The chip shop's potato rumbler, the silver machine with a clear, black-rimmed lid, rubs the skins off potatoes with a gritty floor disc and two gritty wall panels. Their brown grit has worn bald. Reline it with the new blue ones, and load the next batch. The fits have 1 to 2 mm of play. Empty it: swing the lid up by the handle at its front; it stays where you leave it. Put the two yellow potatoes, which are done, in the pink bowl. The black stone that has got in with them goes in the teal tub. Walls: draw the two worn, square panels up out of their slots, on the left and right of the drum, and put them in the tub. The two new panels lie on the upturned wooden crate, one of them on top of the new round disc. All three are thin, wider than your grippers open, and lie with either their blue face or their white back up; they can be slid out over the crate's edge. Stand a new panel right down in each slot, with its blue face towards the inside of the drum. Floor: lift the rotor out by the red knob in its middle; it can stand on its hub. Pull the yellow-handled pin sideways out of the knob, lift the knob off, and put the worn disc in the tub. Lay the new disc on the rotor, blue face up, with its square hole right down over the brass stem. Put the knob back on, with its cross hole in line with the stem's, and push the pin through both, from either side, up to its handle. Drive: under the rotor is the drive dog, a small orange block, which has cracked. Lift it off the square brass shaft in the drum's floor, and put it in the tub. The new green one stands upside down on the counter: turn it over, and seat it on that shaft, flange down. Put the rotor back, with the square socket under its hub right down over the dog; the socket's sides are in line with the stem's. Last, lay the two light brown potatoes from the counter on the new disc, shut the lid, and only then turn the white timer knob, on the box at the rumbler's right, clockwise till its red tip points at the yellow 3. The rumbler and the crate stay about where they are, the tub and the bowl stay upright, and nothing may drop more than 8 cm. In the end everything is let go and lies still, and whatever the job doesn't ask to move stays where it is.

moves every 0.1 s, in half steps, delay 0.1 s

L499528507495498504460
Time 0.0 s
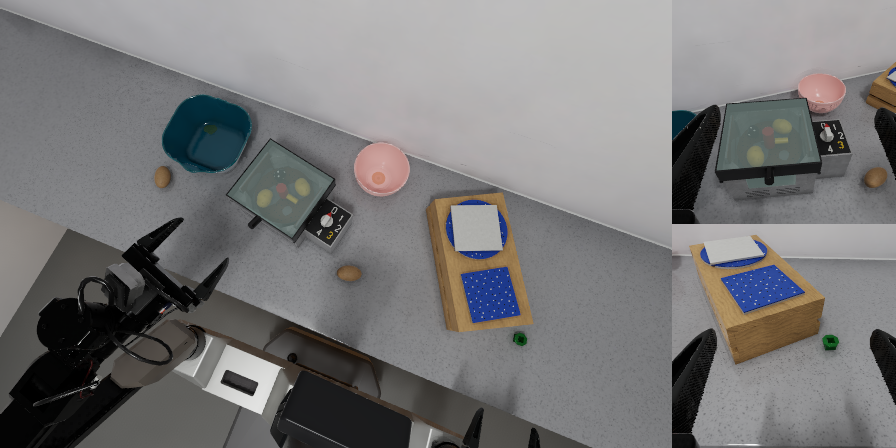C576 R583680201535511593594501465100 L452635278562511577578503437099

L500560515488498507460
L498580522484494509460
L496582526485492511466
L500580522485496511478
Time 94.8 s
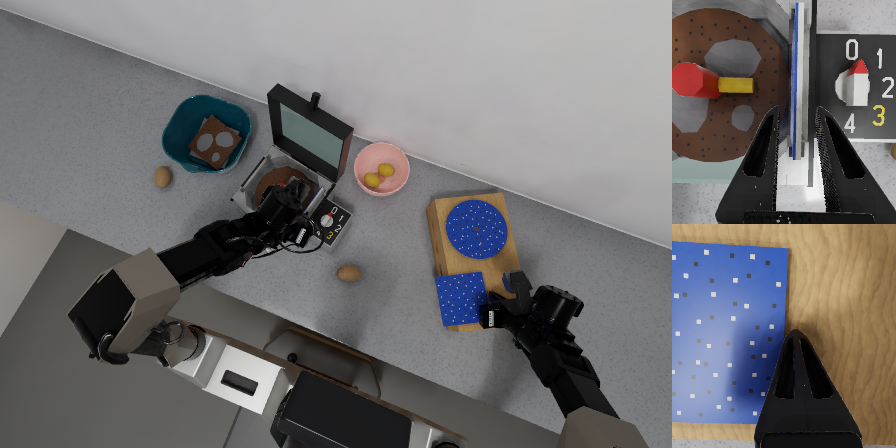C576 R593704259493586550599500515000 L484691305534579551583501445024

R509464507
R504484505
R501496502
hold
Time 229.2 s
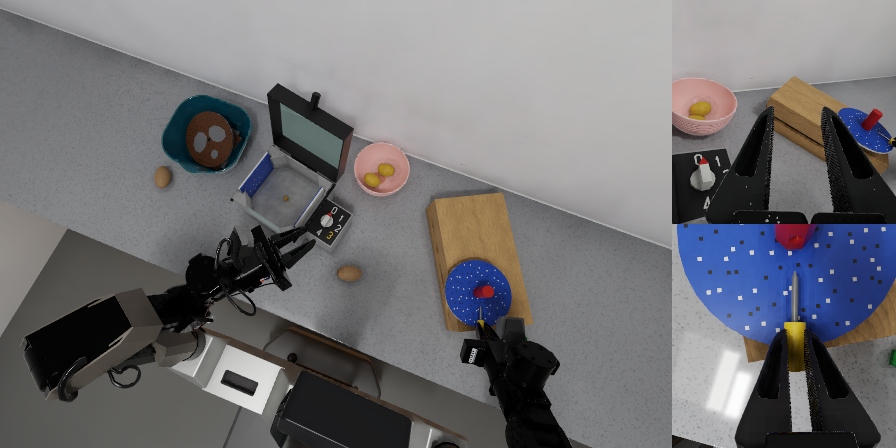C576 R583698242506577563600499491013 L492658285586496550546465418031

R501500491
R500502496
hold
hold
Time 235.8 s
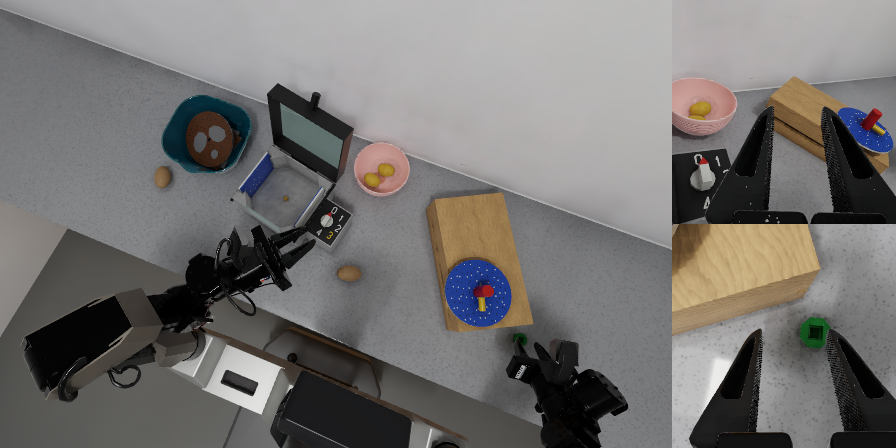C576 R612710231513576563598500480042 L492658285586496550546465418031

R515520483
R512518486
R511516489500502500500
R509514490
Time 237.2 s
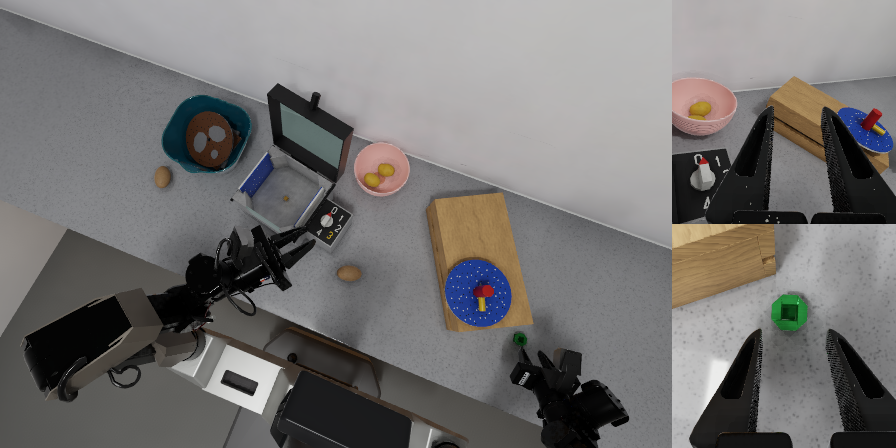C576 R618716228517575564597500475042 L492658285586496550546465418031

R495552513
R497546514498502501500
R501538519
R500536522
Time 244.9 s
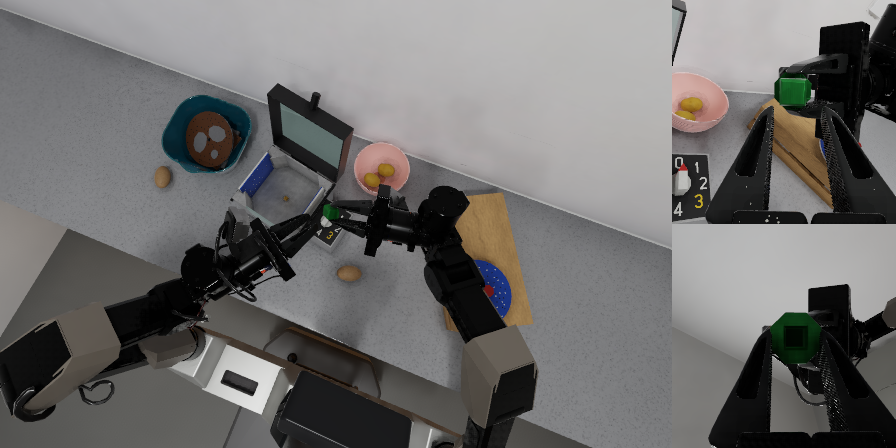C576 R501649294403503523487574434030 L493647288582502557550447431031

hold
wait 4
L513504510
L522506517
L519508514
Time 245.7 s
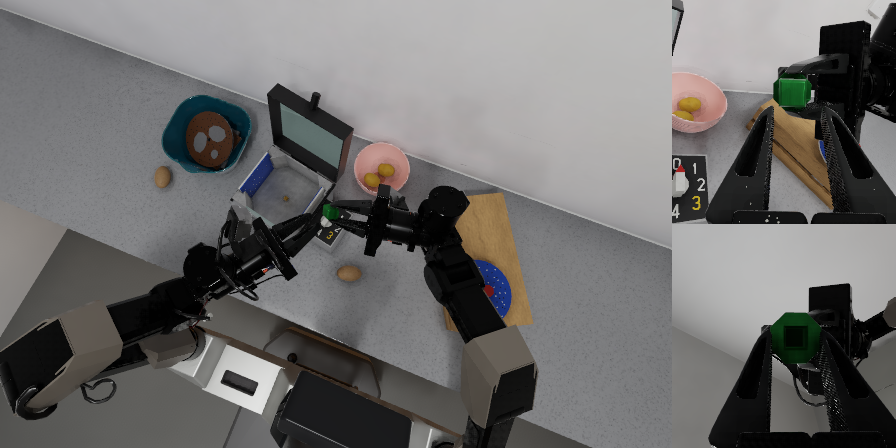C576 R501649293403503523487573433030 L495647290582502557549447431031

L516508513
L516504513
L516502513
L511502511
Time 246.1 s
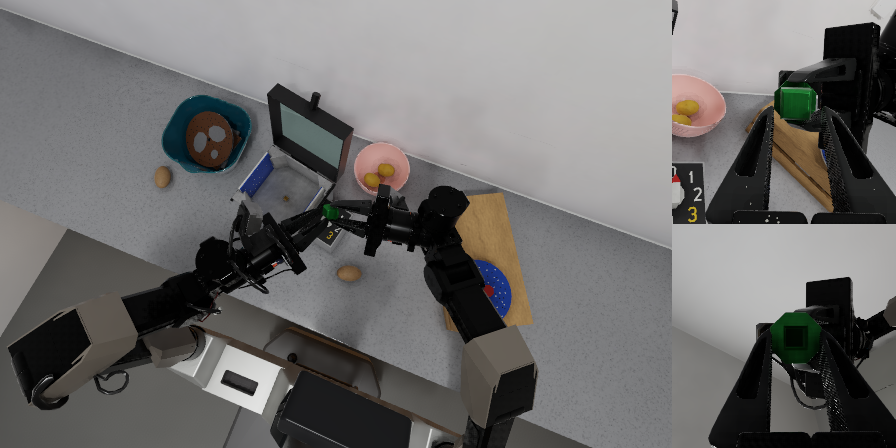C576 R501649293403503523487573433030 L499648292582502557550447431031

L510500509
L511500511
L513502510
L510502509
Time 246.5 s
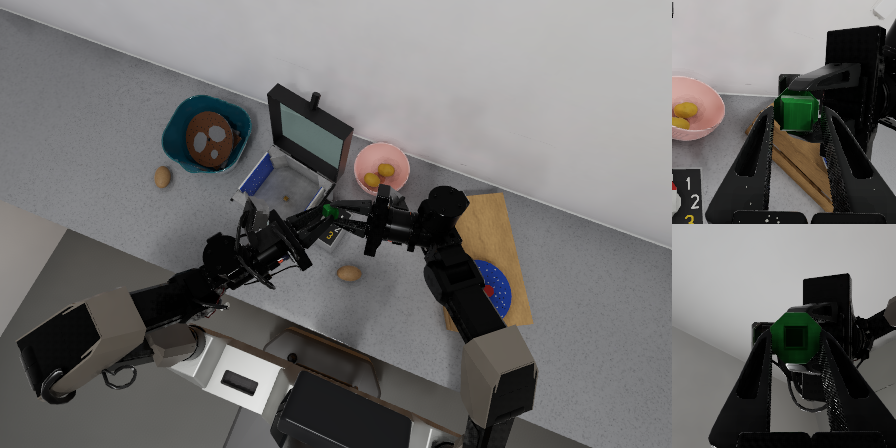C576 R501649293403503523487573433030 L501649293582503557550447431031

L507500506
L502498504
L501498502500502500494
L498498501500502500494
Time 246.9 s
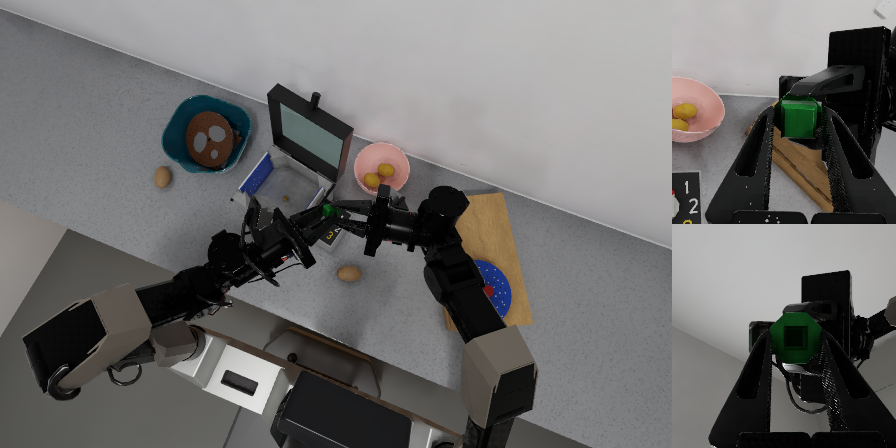C576 R501649293403503523487573433030 L502649293582502557549447431029

L498498501500500500488
L499498503500500500488
L500498500500500500488
L500498500501500497489
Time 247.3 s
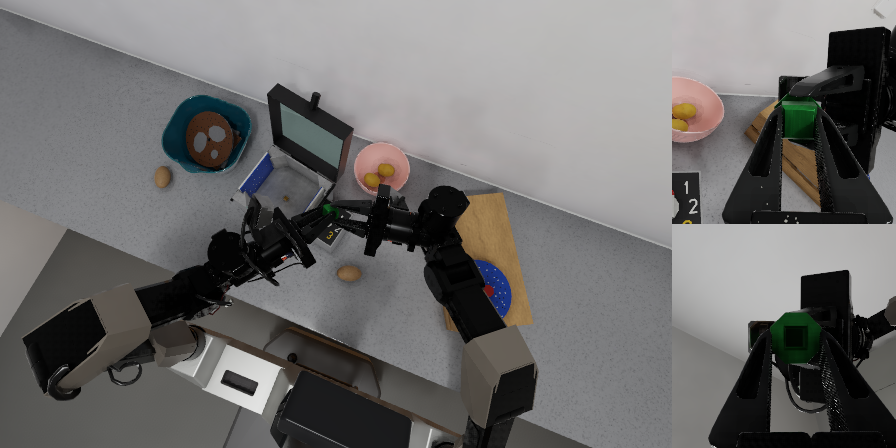C576 R501649293403503523487573433030 L502649294582503557549447431020

L500498500501500497494
L500498500500500500494
L500498500500500500494
L500498500500500500504
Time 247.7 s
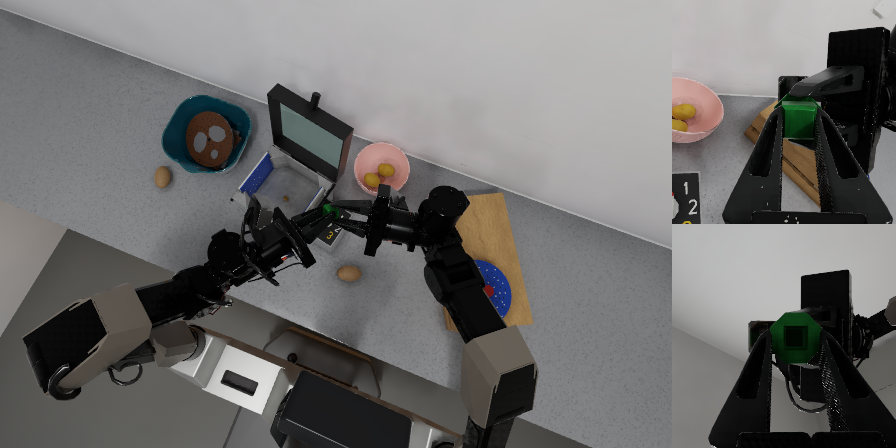C576 R501648293403503523487573433030 L502649294582503557549447431020

hold
hold
R499500498500500500514
R499500498500500500513
R500500500500500500508
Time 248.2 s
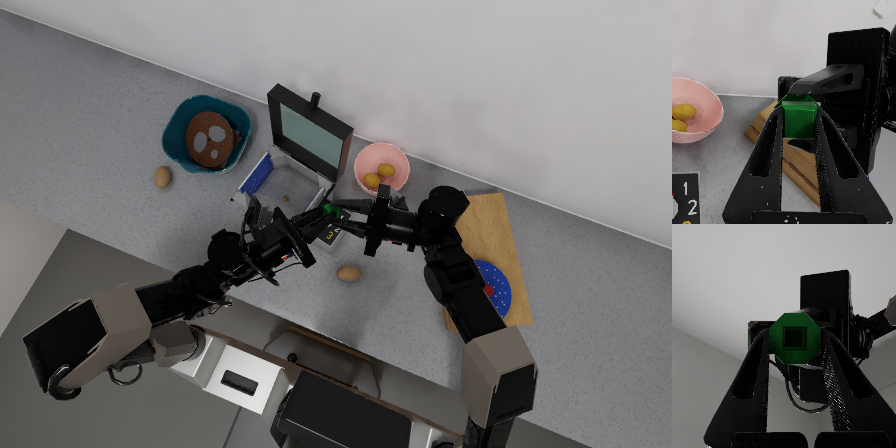C576 R501649293403503522487573433041 L502648294582502557549447431020

hold
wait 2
R518500497
R532500493
R539498495
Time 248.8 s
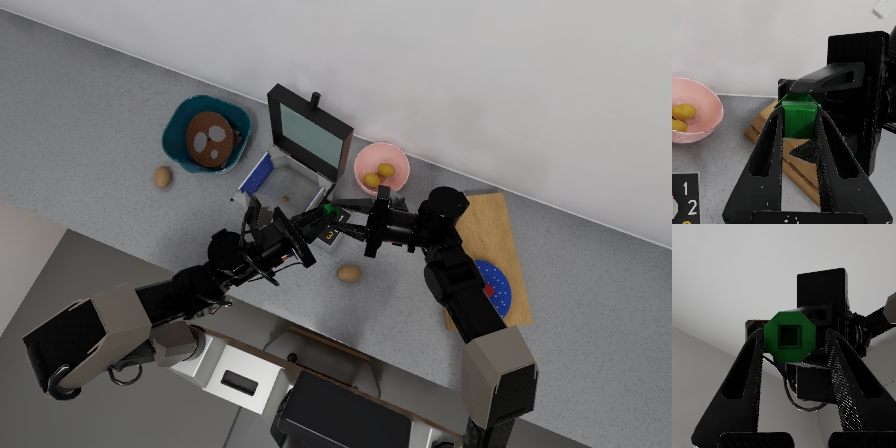C576 R503649292402503522487573433041 L502648294582503557549447431020

R531496496
R522498495
R517500495
R518500497
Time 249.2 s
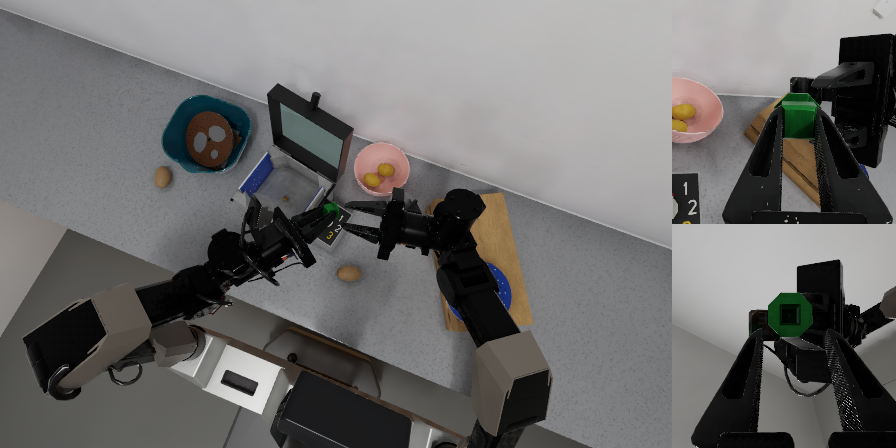C576 R508649292403503522487573433041 L502648294582503557549447431020

R518498497
R518498497
R518498497
R512500497
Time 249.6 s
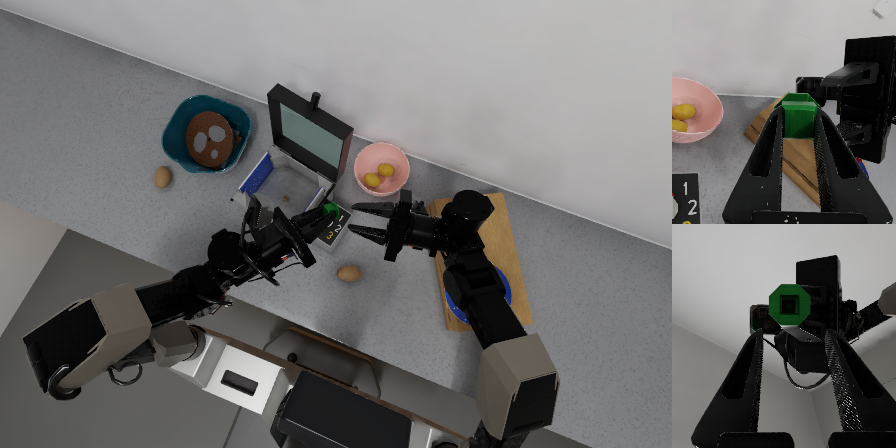C576 R511648291403503522487573433041 L502648294582503557549447431020

R506500500
hold
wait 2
R517512489501504487500 L490516508498500510500
R530524479504510472500 L481530517494500518500
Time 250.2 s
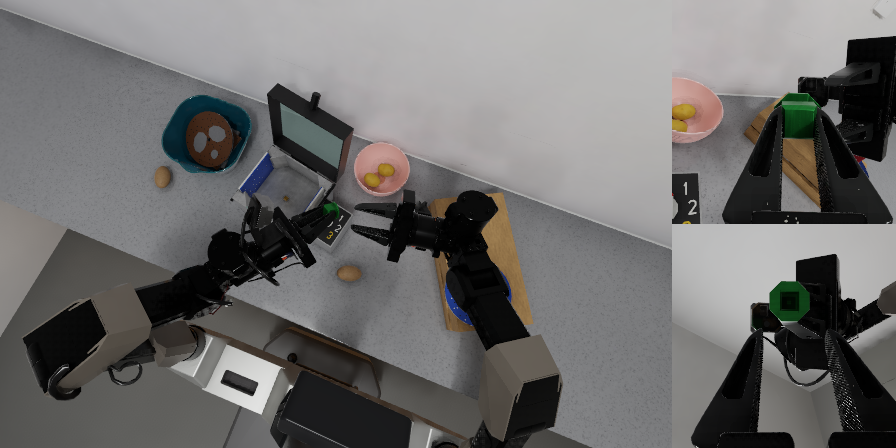C576 R512650290403506523489575434041 L502650294583506556550447431020

R541522474501512467500 L473534524494496522500
R542516472501510467500 L470528528495496524500
R543520473501510465500 L470528528493498525500
R543522473500510463500 L467528529495496524500
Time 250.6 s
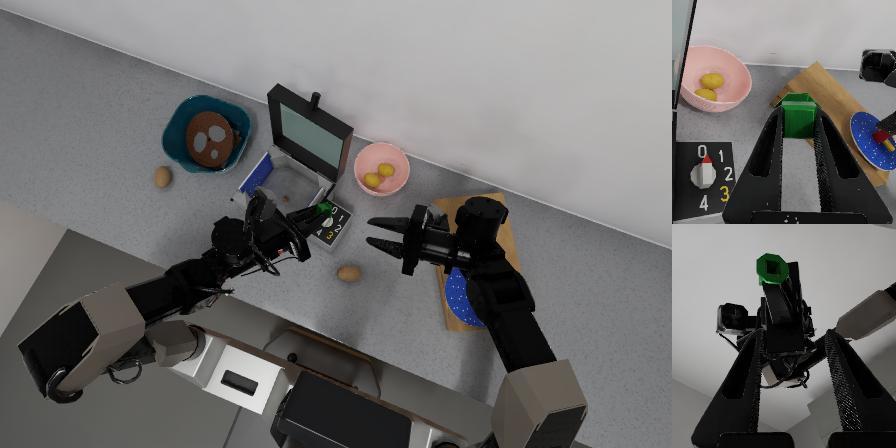C576 R520656285410530531503577436041 L497659298580524555559453435020

R544520475500508463500 L467530529495496524500
R544518475502508464500 L468532528493496525500
R545520477502508464500 L469530530493496525500
R544520475500508463500 L471532529493496525500
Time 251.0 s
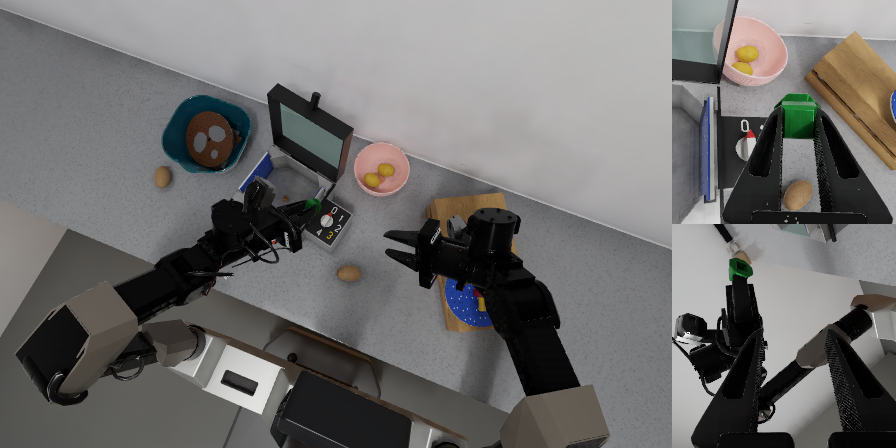C576 R529661280423552537520575437041 L491665302574540555567461437020

R544522475500508463500 L469534530492496527500
R544520475500506463500 L470538528492498527500
R546518474500506463500 L471536529491498525500
R546520474500504463500 L471536529489498526500
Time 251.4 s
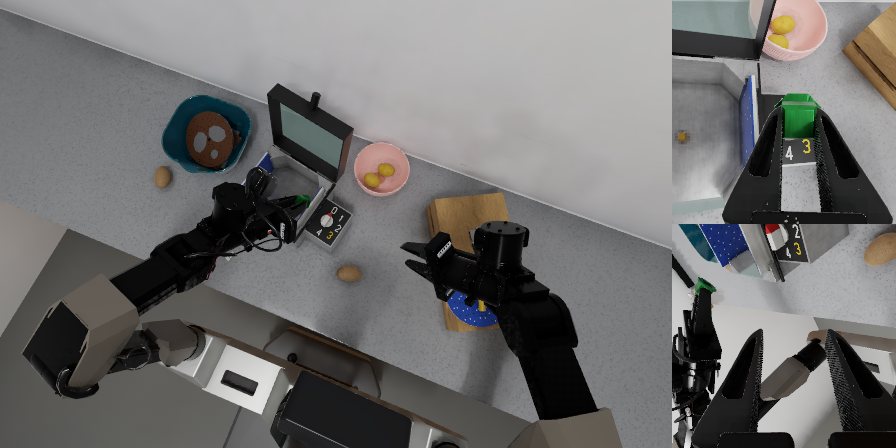C576 R539666276442571541537567436041 L485672306564556552574471440020

R544518475502504464500 L469536530491498525500
R543520473501506465500 L469536530491496525500
R543520473500504463500 L469540530490496528500
R543520473500504463500 L471540529490498528500
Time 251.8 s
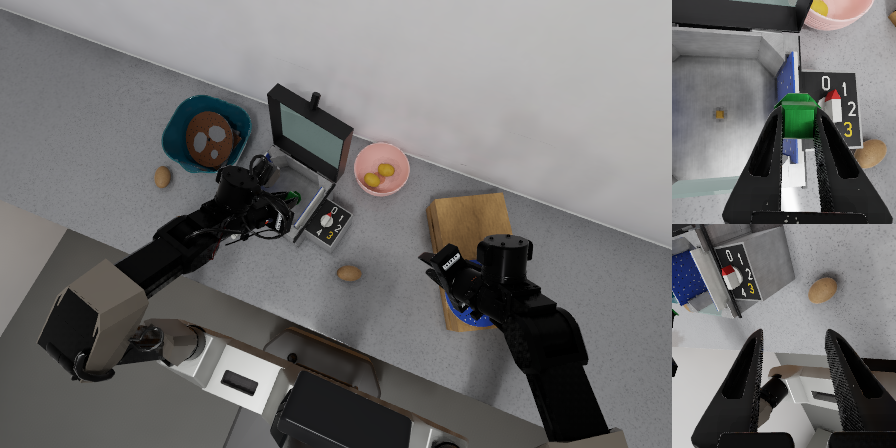C576 R549670272465583544551556435041 L479679311552570549579482442020

R543520473500504463500 L471542529489498526500
R543520473500504463500 L472544531489498526500
R543518473500504463500 L472548531489498526500
R543518473500504463500 L472550531489498526500
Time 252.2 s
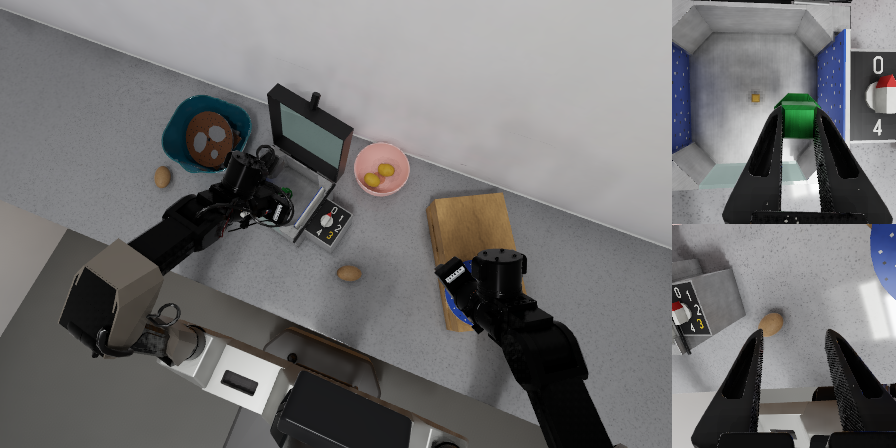C576 R559674267490589545562540432041 L474687316538581544582493443020

R543518473501504465500 L478554526491498521500
R544520475502504464500 L486554523494498516500
R544520475502504462500 L492556516494500511500
R541518474498504464500 L495556513496500506500
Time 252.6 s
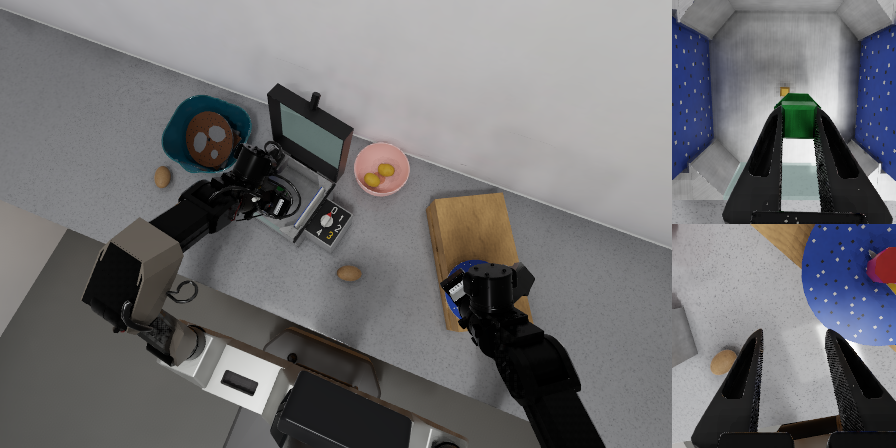C576 R568677262517587546568524430041 L471696319528587540583499444020

R524512484498502479500 L497538508
R519510488499502483500 L495534504
R525508487502502478500 L499532507
R522510486500502480500 L498530505
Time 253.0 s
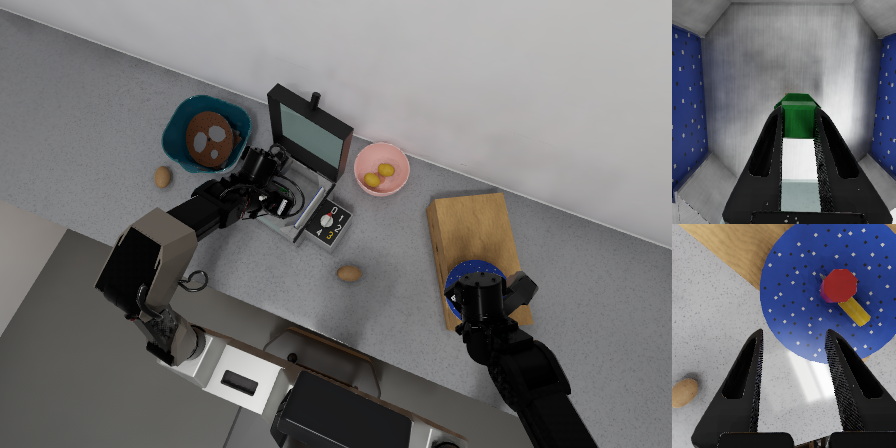C576 R574680259532584545569512429041 L471703321527588540583500444020

R515508489501502487500 L499524503
R513506490499500487500 L498522501
R512506493500500489500 L499518503
R512506493500502489500 L499518503
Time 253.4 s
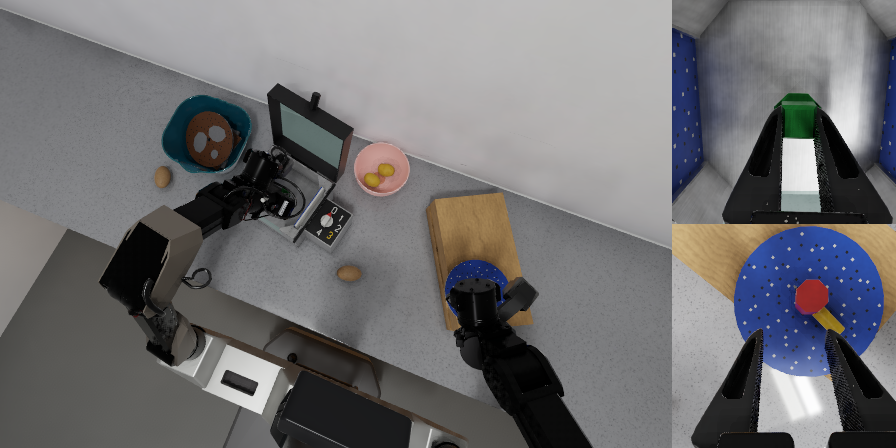C576 R577681258540580544569506428041 L471706321527588540583500444020

R512504493500502489500 L499518503
R512504493500500489500 L499518503
R510504494501500491500 L499516503
R505502496 L498510501
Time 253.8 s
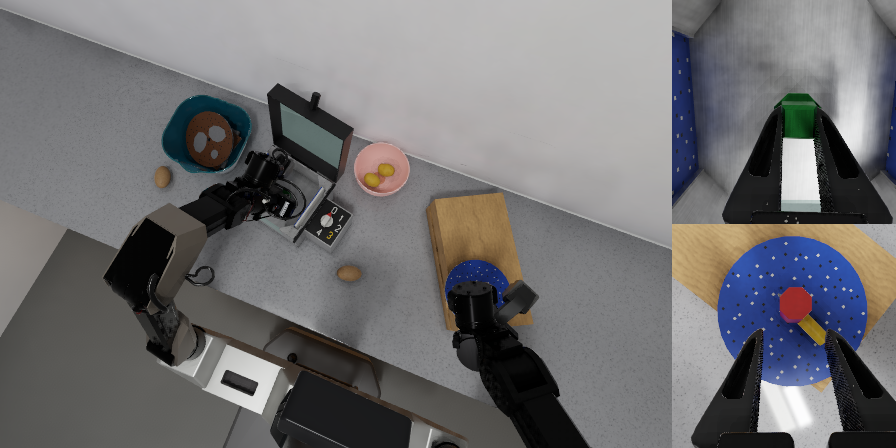C576 R580682256546577544568501427041 L471709322527588540583500444020

L498506501
hold
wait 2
L498506501503500501500
L498510501503502503500
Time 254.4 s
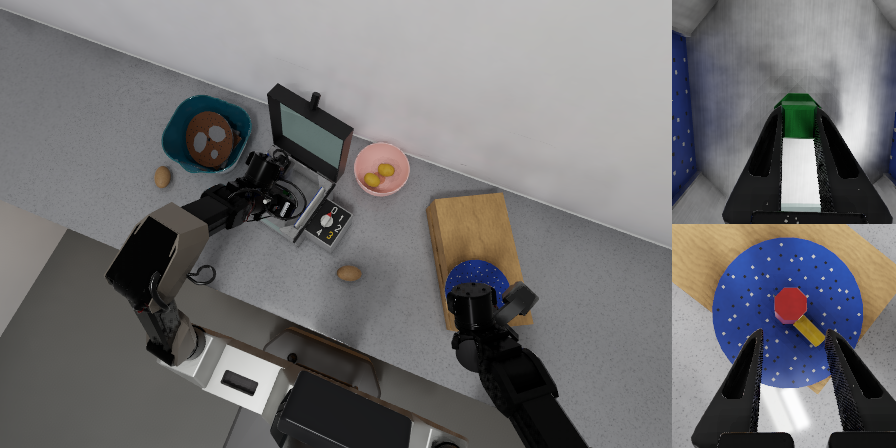C576 R580682256546577544568500427041 L471710322527587541583500444020

L497508499
L499504498
L502508499
L502514499
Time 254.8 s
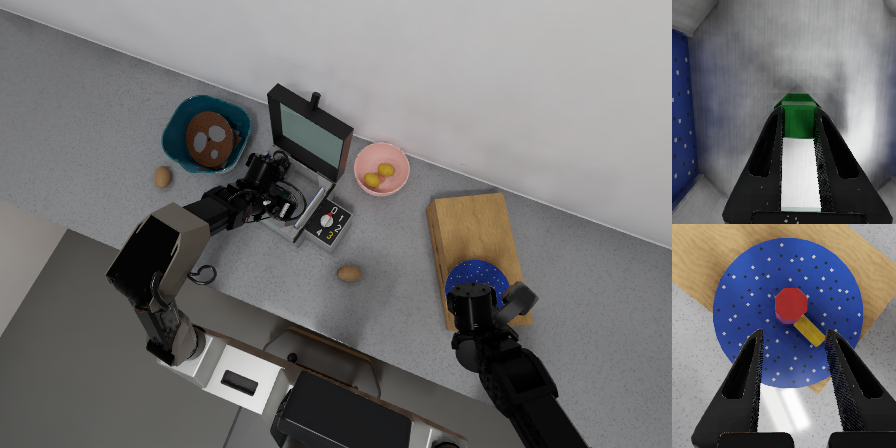C576 R580682256546577544568500427041 L470711322526587541583502444020

L499518498
L499514498
L499514498
L502514499
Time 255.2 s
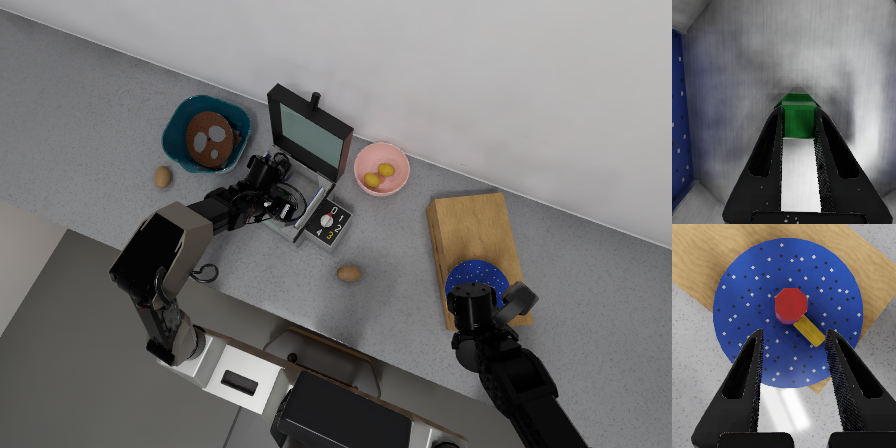C576 R580682256546577544568500427041 L470713322526587541583502444020

L499518498
L499516498
L499514498
L499514498
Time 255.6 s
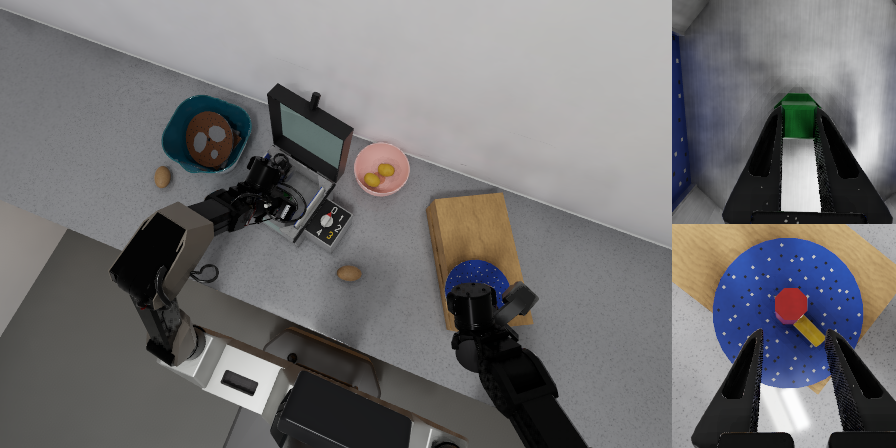C576 R580682256546577544568500427041 L471714322527587542583501444020

L499514498
L499516498
L499516498
L499514498
L499514498
L497498499
L497482499
L500484500
L503490501
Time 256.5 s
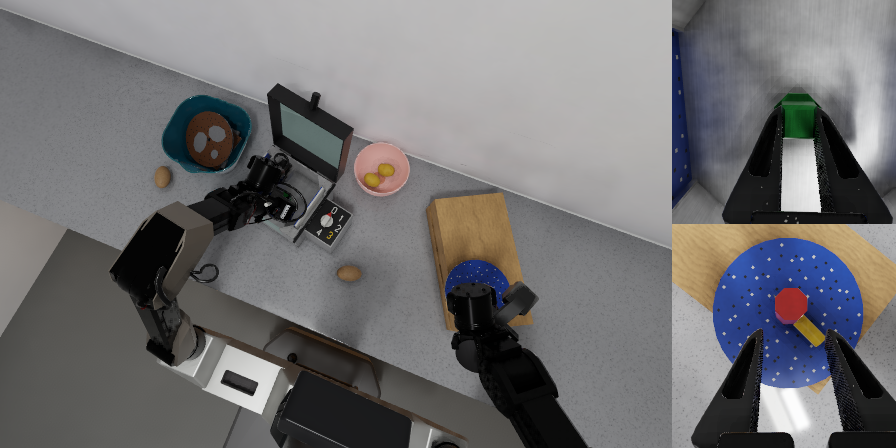C576 R580682256546577544568500427041 L470713322526588540583501444020

L503494501
L500496500
L500496500
hold
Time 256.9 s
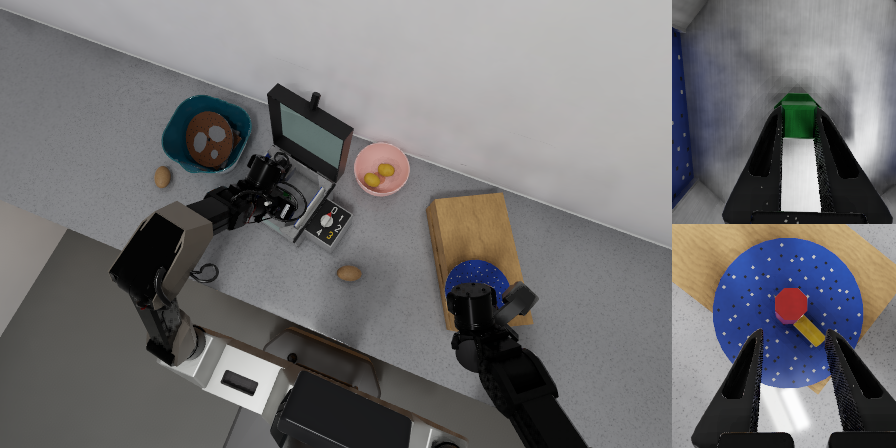C576 R580682256546577544568500427041 L470713322526588540583501444020

hold
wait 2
L500494500
L502490499502498499500
L503490501
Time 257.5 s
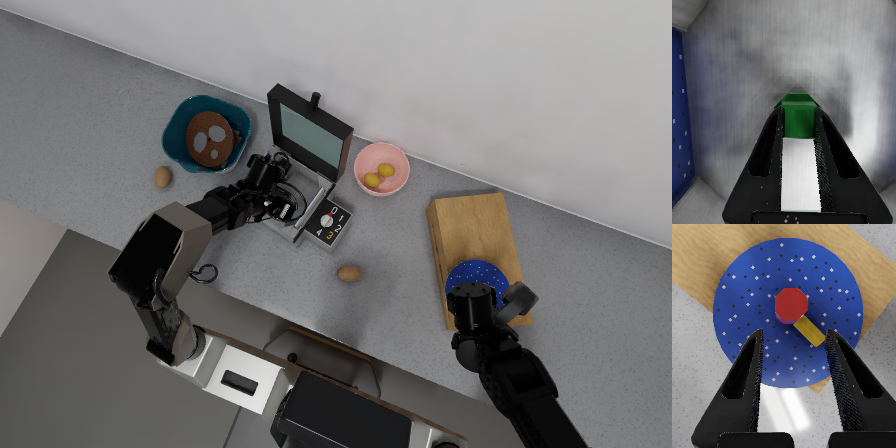C576 R580682256546577544568500427041 L470712322525588541583502444020

L502496499
L500506500
L500512500
L499518498
